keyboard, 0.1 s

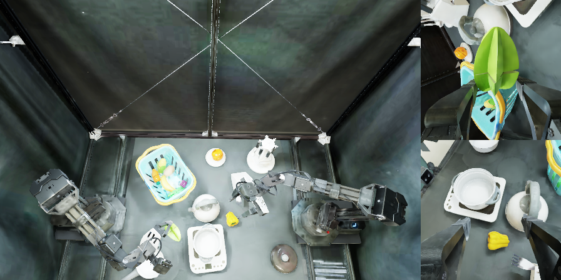R 119 1025 233, -71 61 -35, -39 7 92, 63. L -138 1071 170, 54 63 56, -44 78 -44, 47. Camera 1247, 2 89 45, 100 -2 0

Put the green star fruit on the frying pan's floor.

R> d2 f12 s2 i5 q6 l2 z2 L> a17 f17 s16 k6 j6 x7
